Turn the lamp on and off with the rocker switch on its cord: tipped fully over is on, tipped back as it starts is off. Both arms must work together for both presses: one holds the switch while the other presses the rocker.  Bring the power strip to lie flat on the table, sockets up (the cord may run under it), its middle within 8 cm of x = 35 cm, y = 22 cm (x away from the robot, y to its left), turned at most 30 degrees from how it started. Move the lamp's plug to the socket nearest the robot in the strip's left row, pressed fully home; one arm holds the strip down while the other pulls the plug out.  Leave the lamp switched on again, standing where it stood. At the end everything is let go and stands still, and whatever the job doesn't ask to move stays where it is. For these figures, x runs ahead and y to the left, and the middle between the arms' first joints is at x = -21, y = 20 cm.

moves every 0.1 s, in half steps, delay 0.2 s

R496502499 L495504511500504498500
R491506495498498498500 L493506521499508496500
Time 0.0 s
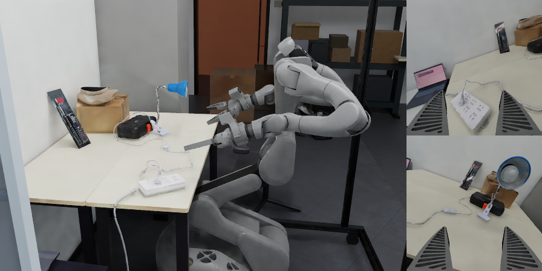C520 R505670781408538513501469595119e662631735 L485664653406533514524530592119e617606581

R480512491495496497489 L484512545497514492495
R472516488495494495489 L477518564497520490495e454538492
R479508495497496496495 L480504547497516496500e471530496
R479506495498496498488 L478502544499514496493
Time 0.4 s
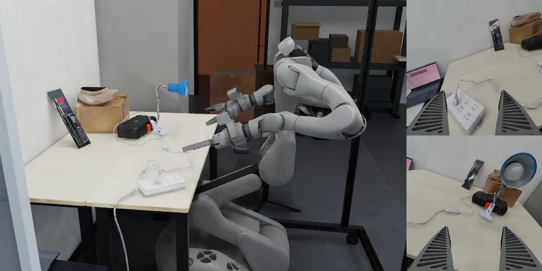C520 R504671780409539511499471596113e661634736 L484666657409537518529529591116e614607580

R475510491495494497488 L478514558499520492493
R470516490495494495494 L471514565497524492500
R466514489495494495487 L471514565495522493494
R466514487495494497487 L469512565495522493494e393504489
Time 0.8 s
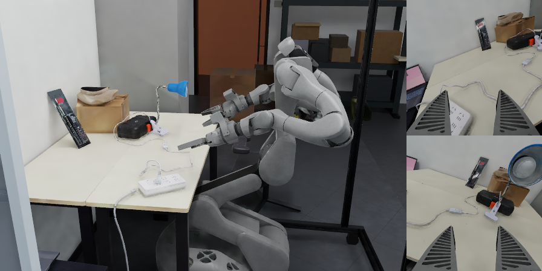C520 R499674777410543506494474596094e654643740 L480670670415543531545527585106e603613578

R466514487495494497494 L465510566495524493500e388490492
R481508493495496497500 L475504538495514497500
R479508493495496497488 L475502538497514496493
R474512490495494497488 L477514554497518492493
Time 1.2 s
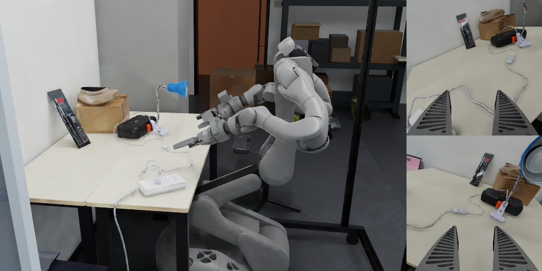C520 R493677775411546501489478597079e646652745 L476674683424549542559525577099e584614577

R468514486495494495494 L464512562495522493500
R479508493 L467494535496514499500
R479506491496496499488 L460486534498514502493e451516513
R474514488495494497488 L474508556499518494493e440538521
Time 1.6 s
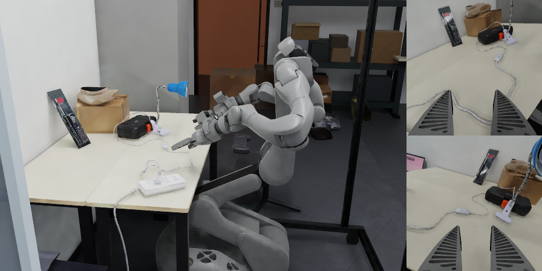C520 R489680773412548497486481597066e640657748 L475680693433555550569521569092e570612578

R470518488495494495493 L456500563497520494500
R479508493495496497500 L457478536498512502500
R478508489495494497487 L455478537500512502494
R474514488495494497487 L471508555499518492494e438540535
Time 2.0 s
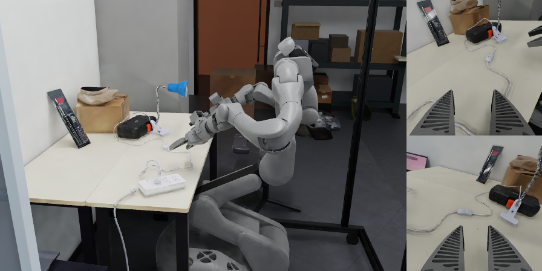C520 R484682771414550492482484597053e632662752 L470683704443560557578518559084e556617582

R468514488495494495494e451520511 L459502564499520492500e424542547
R481508493495496497500 L466488543500512498500
R479506493496496499488 L468490543500512498493
R474514490495496497488 L476510556499518492493
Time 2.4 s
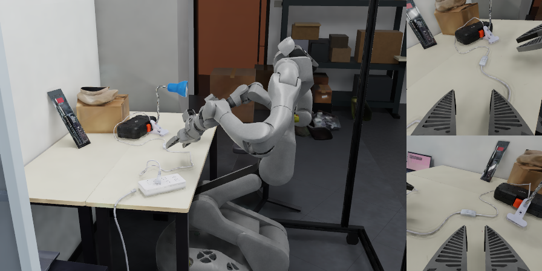C520 R480685769416553487478488597039e625666755 L466685713454563562586514549078e545623589

R468514486493494495494 L465506566499522492500
R467514482493492495488 L459502568499522492493
R467512484493494495488 L459500566499520492493
R472512488495494497494 L462496562499518494500
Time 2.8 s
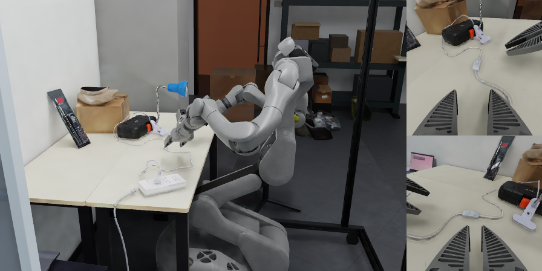C520 R475688767418555482474492596023e618668757 L463689725467567567593509537069e533624597

R480508489496494499500 L472490544500512498500
R482506490496496499495 L475492538502510498496
R483504492498498498495 L483500535501512496500
R485504492497498496500 L482500533500510498500
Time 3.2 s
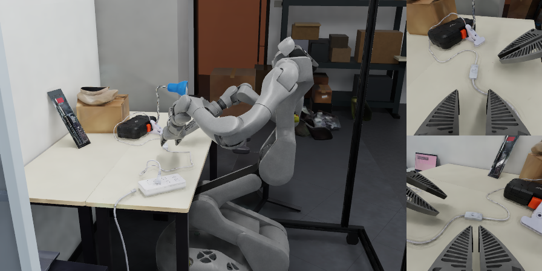C520 R471690764420556478471496595011e611669759 L458691734478569569596504526062e522622607

R489504492 L484496529500508498500
R491504493498496498500e481502493 L487496524500506498500
R493504493e486502488 L488496516
R491500495498498500496 L492498513500504500500
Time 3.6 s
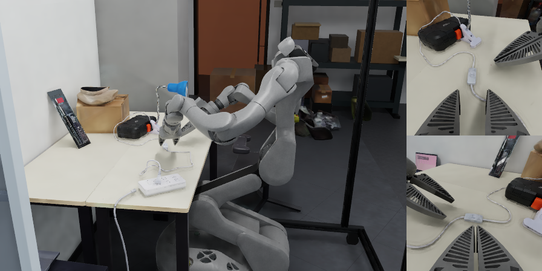C520 R468691764421557477470498595004e607670761 L457693739485570570598501520058e517621612

R492498499 L496500513
R494500499 L492498513500504500500
R494500499 L493500511
R493500497 L493498511500504500500
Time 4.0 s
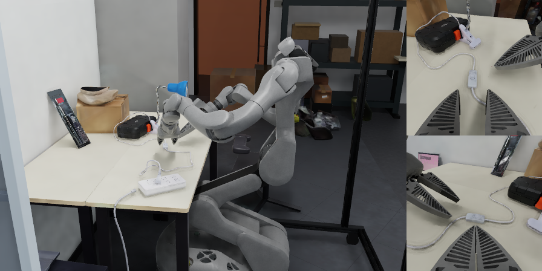C520 R467692763422557474468499595000e605670759 L455693742487571570598501517058e514620616

R493498497498498500500 L495498511
R493498497 L495496507
R496498501 L496498503
hold
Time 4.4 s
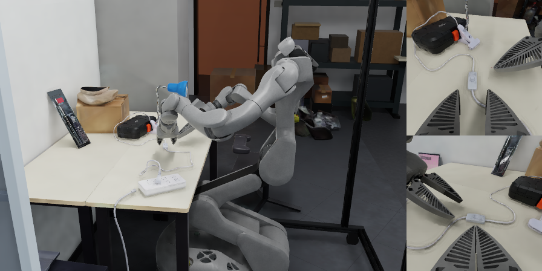C520 R467693762423557474468500595000e604670759 L454693744489571570599500515058e513619618

hold
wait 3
R489500495 L499504506
R483502492 L497510510
R467504484 L495520521502500498492
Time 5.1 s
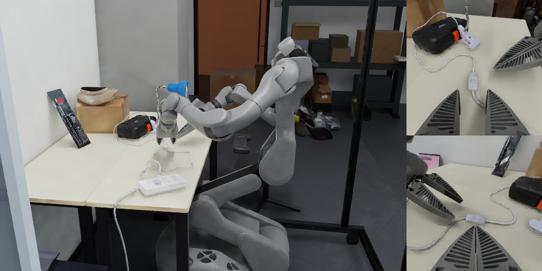C520 R466692762422557473467500594000e604670759 L454693744489571570599500515058e512619618

R455506482 L494528527502500500492
R449506483 L496528527500502500493
R449508485 L497528525
R458512488 L497518519
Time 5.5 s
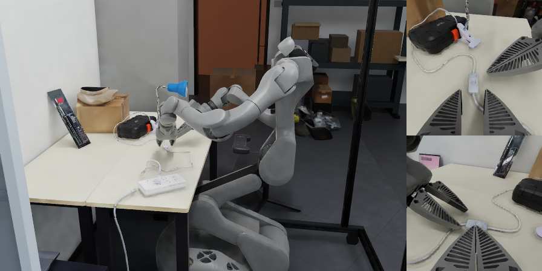C520 R459693759423557472467500594000e598671759 L453697748490570570599500515049e511621622

R466512489e470498474 L498512512
R477510491e480498475 L499506506
R486506488 L498504502
R493504493 L498502500500500500468
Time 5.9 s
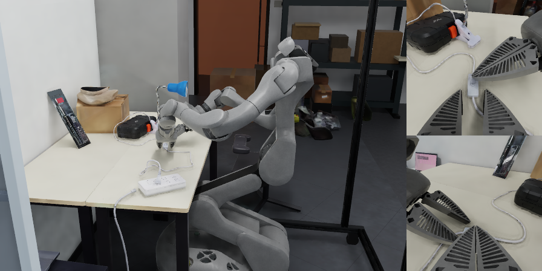C520 R452696758422557473467500595000e592670756 L453701751490571570599500514047e510622626

R497502496 L500502500500500500468
L500500500500500500486
L500500500500500500493
L500500500500500500493
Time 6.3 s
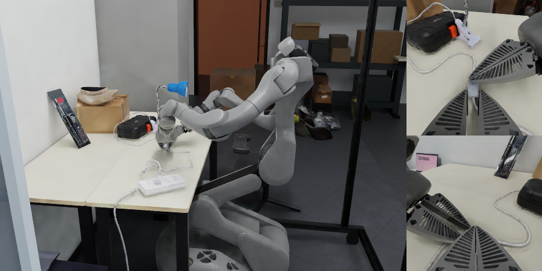C520 R451696756423557473467501594000e591670755 L453701751490571570599500514023e510622626

L500500500500500500493
R500510500
R502518500
R504526499
R506528501
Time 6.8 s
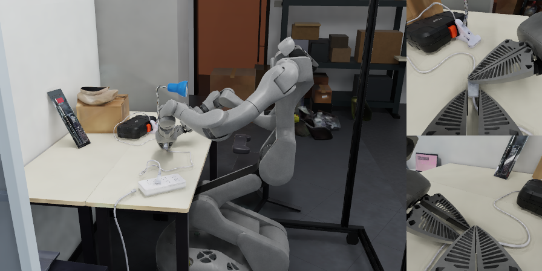C520 R450697756422557473467500594000e591670754 L453701751490571570599500514023e510622626

R507522503
R509518507
R507506507
R505496505
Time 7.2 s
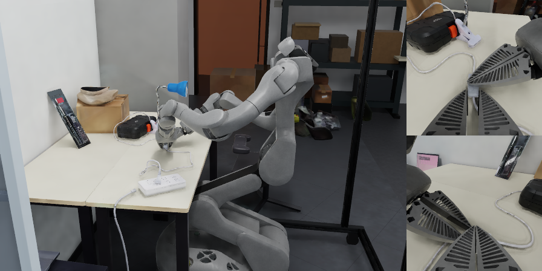C520 R450698756422556472466499594000e592670753 L452701751490571570599500514023e510622626

R508488511
R508484513
R508482513e494500499
R506490511e495498493
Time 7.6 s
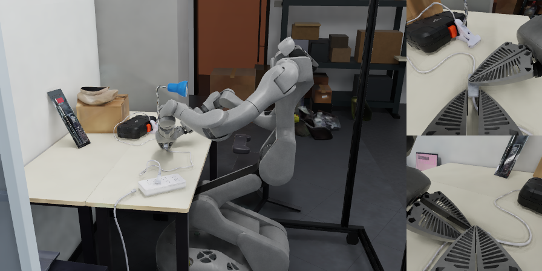C520 R451697756422557473467500594000e591670754 L453701751490571570599500514023e510622626

R505492507
R505494509
R508496513
R508498515
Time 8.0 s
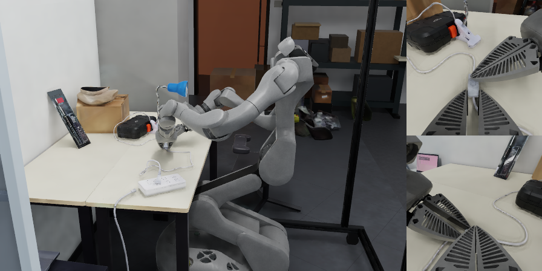C520 R452695757422557473467500594000e591670754 L453701751490571570599500514023e510622626

R510500513
R512502510
R509502507
R507504503e499500492
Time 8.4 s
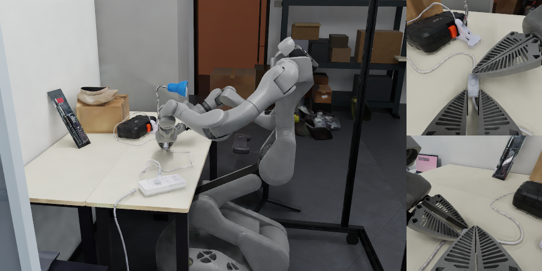C520 R452694759422557473467499594000e591670754 L453701751490571570599500514023e510622626

R504504501e499500490
R502502502
R503502504
R503502506
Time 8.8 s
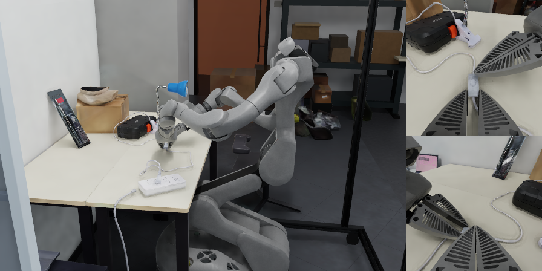C520 R453694760422557473467500594000e591670754 L453701751490571570599500514023e510622626

R503502504
hold
hold
hold
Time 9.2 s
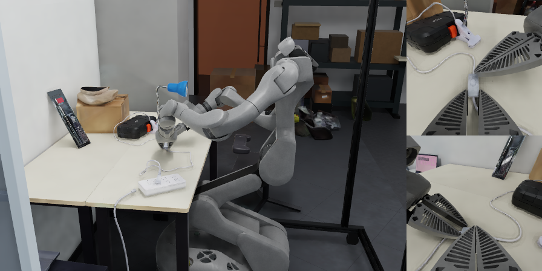C520 R453694760422557473467500594000e591670754 L453701751490571570599500514023e510622626

R494504499
R487508496
R481508495
R479506491
R484500490
R491496491
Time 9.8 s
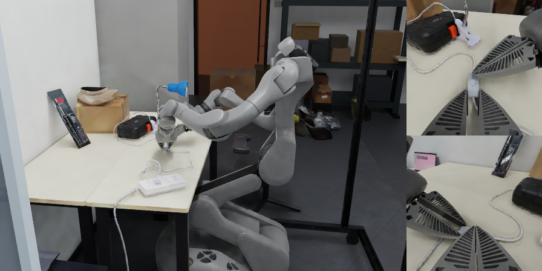C520 R452697760423558473468500595000e590670753 L453701751490571570599500514023e510622626

R495506495
R497516494
R501522496
R504528497
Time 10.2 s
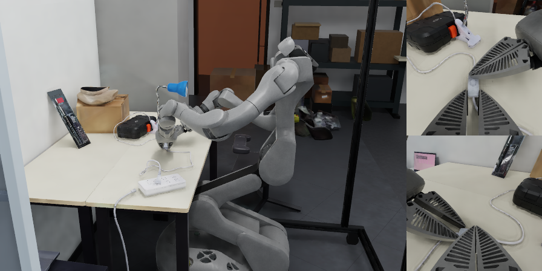C520 R450697760422557473467500595000e590670753 L453701751490571570599500514023e510622626

R505524495
R505518493
R505504493
R503490493
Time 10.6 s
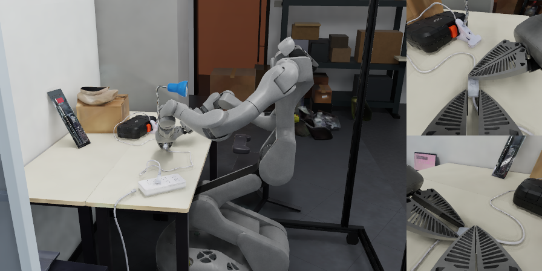C520 R450699760421556474467498594000e591670752 L452701751490571570599500514023e510622626

R520468495
R532448499e503502508
R543442506e514502510
R549450505
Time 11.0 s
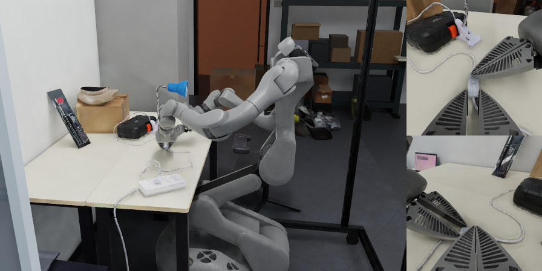C520 R452695760422557473467500594000e591670753 L453701751490571570599500514023e510622626

R531472506
R511492505
R502500502
hold
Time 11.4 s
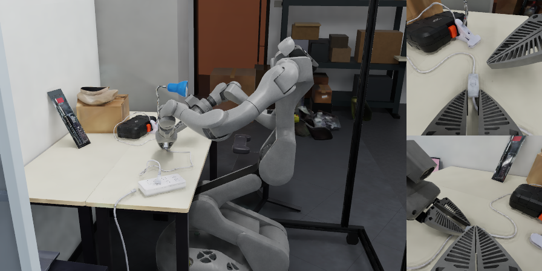C520 R459687761422557473467500594000e593670755 L453701751490571570599500514023e510622626

hold
L500500500500500500526
L500500500500500500526
L500500500500500500518
hold
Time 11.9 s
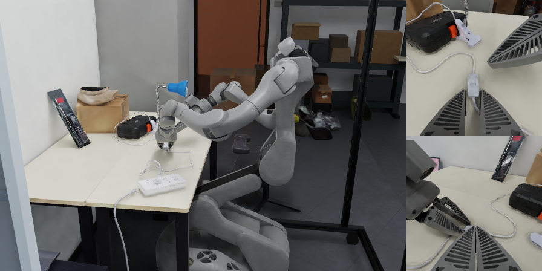C520 R459687761422557473467500594000e593670755 L453701751490571570599500514038e510622626

hold
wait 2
L501492496
L503484490
L505468475500498500500
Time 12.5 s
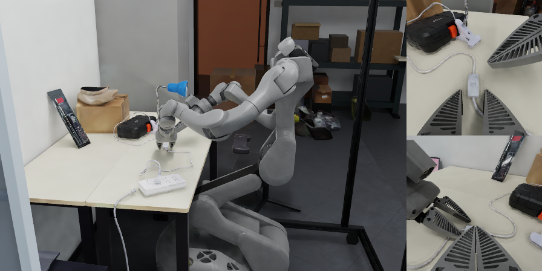C520 R459687761422557473467500594000e593670755 L453701751490571570599500514047e510622625

L505458465
L511460448502490502509
L515466437502486502509
L522488442500488498506
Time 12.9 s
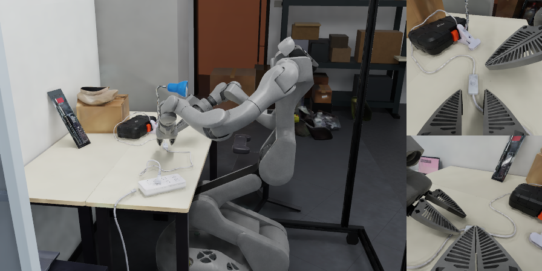C520 R459687761422557473467500594000e593670755 L453694747488570571599500516049e512620620

L524496440500484500515
L527498434502480502514
L536506426502478500508
L536512424502476498516
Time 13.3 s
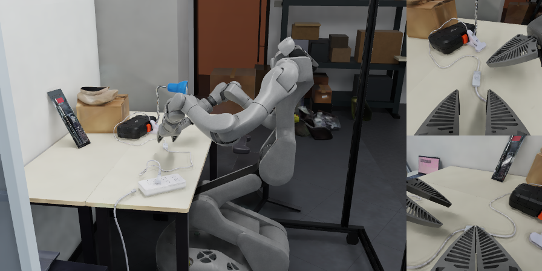C520 R459687761422557473467500594000e593670755 L455687736479567571596502527064e520622608

L538514424502476498515
L540516426502478500509
L533518451500486498500e560514465
L534516453502486498515e560512469
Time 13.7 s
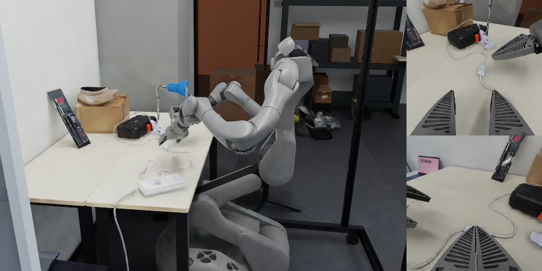C520 R459687761422557473467500594000e593670755 L459685721465565568590502544080e534624596

L532506443504480499515
L541512432504478499509
L536516456502486498500
L539518458501486496515
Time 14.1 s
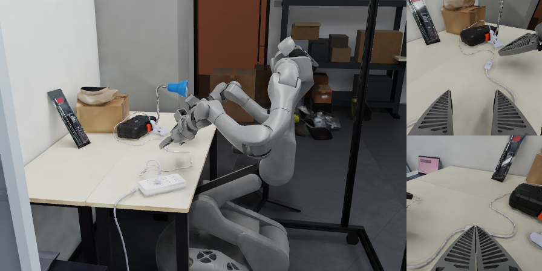C520 R459687761422557473467500594000e593670755 L462684710455562564583503556094e548625588

L530502443504480499515
L539510434504478499509
L539522462501488496500
L537524462503484493510
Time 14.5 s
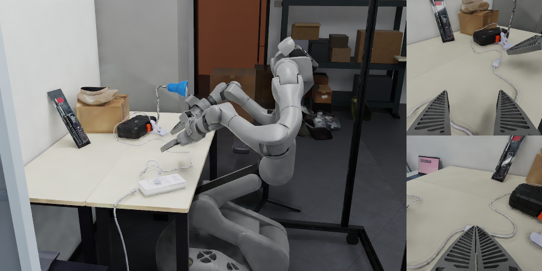C520 R459687761422557473467500594000e593670755 L465682698445559559574503567108e561622582

L522504440504476499510
L530512441504476497506
L526520440503474495500
L513514434502470498500
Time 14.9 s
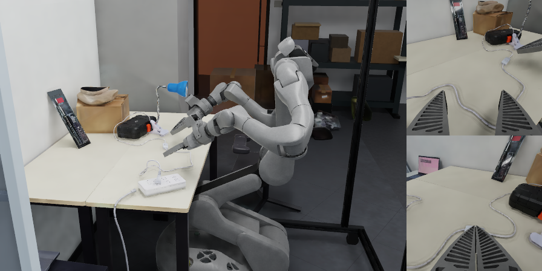C520 R459687761422557473467500594000e593670755 L468682689438558552566502575116e573621579

L509510446502476498500
L503510447502476498500
L497510436500470500500
L499508452500476500500
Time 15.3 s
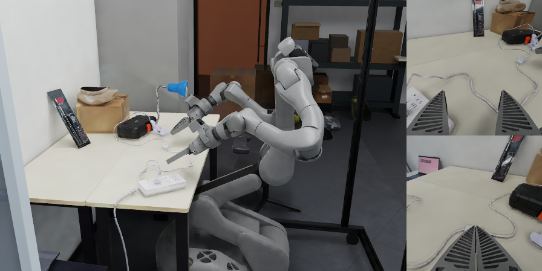C520 R459687761422557473467500594000e593670755 L470684675429558539548500587117e587625580

L497506452502476500500
L493506438502470500500
L497506452502476498500
L498504456502478498500
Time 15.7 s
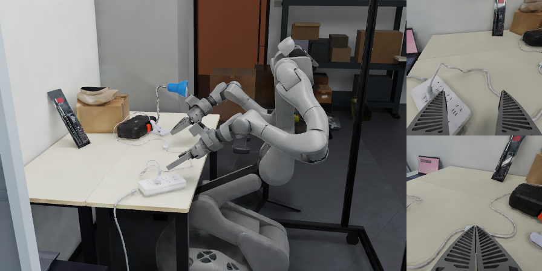C520 R459687761422557473467500594000e593670755 L468686662422558524531501595117e594630583

L495504450500476500500
L494504454502476500500
L494498475502486502500
L495498480502490502500
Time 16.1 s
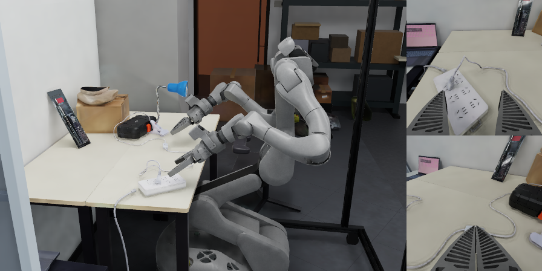C520 R459687761422557473467500594000e593670755 L468687653420559512516501599117e597634585

L497502476500488500500
L496502474500488500500
L495500480500490500500e511526521
L495502482500492500500e512528525
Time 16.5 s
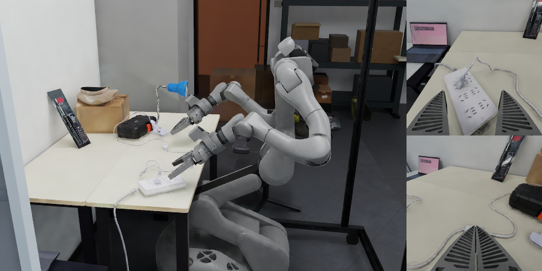C520 R459687761422557473467500594000e593670755 L467687647419559504505500600117e598637588

L496500488
L499500490500496500500
L499500490500494500500
L499502490e509526523
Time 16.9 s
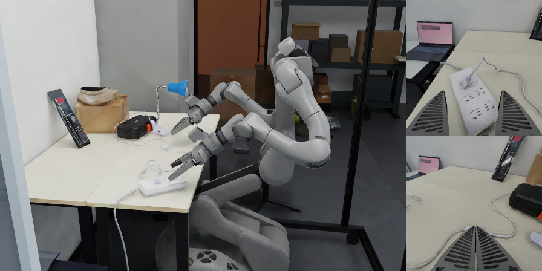C520 R459687761422557473467500594000e593670755 L466688644419559500500500600117e600641591

L497502492500496500500e514528526
L497498492
L497496496
Le505506507
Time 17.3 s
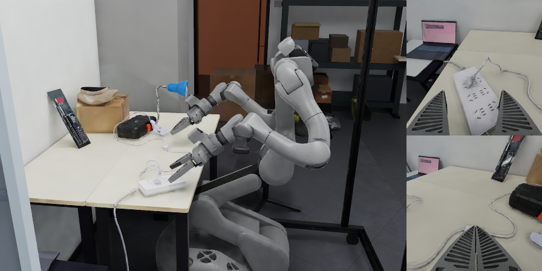C520 R459687761422557473467500594000e593670755 L466688642419559497496500600117e601645594

Le505506507
L498496502
L498496502
hold
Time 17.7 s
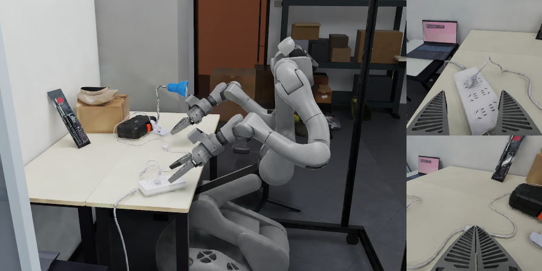C520 R459687761422557473467500594000e593670755 L466688641419559497496500600117e602646595

hold
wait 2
L486506498
L471512496
L452524489
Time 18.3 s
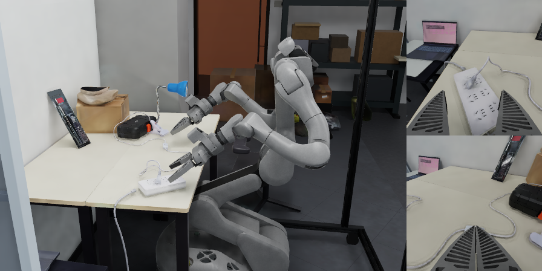C520 R459687761422557473467500594000e593670755 L465688641419559497496500600117e601646596

L438528487e456528518
L452518489e471528522
L454520492
L442528490
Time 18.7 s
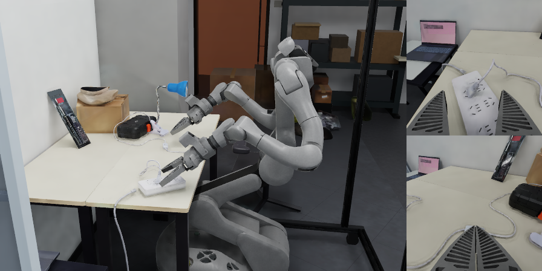C520 R459687761422557473467500594000e593670755 L456692640419558497497501600117e594649597

L454518488
L460512491
L461520493e473512512
L467518493e479512511
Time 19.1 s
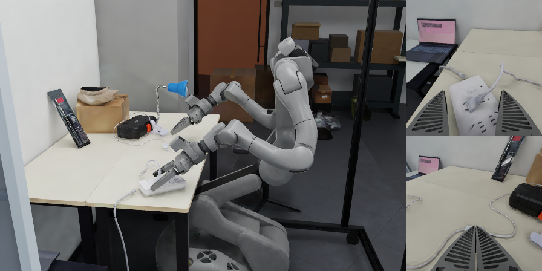C520 R459687761422557473467500594000e593670755 L448696638419559497497500600117e588651598

L480514499
L490508501
L496506501
L497504507
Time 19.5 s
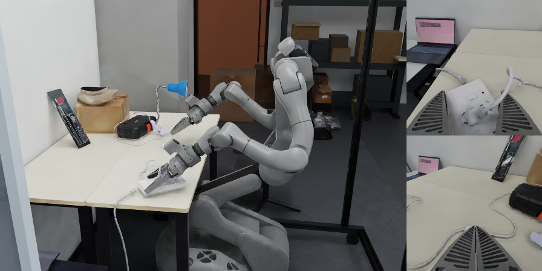C520 R459687761422557473467500594000e593670755 L442699638419559497497500600117e584653600

L496502513
L493502525
L493504533502502500500
L492504546
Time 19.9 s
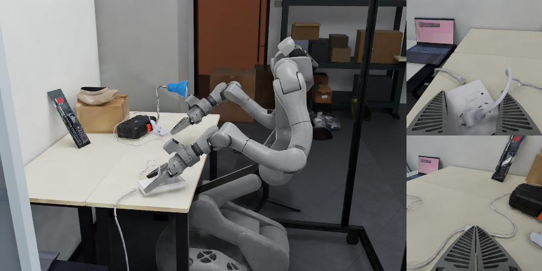C520 R459687761422557473467500594000e593670755 L441699640419558497497500600117e582654601

L493504551500504500500
L492502560500506500500
L493504562502506498500e479524535
L493504562502506498500e480526541
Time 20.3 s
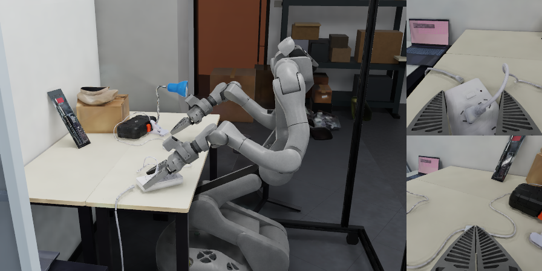C520 R459687761422557473467500594000e593670755 L440699648418558498498500600118e579656604

L493504566502506500500
L495504565502506500500
L495504563502506498500
L495504561500506498500
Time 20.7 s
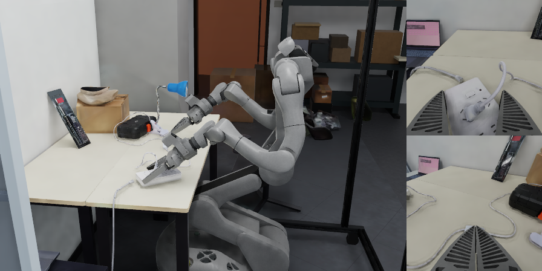C520 R459687761422557473467500594000e593670755 L438699661418558502503500600119e573660611

L495504563500506500500e482518543
L497506563502506500500e486518544
L499506567504506497500
L500506569502506498500
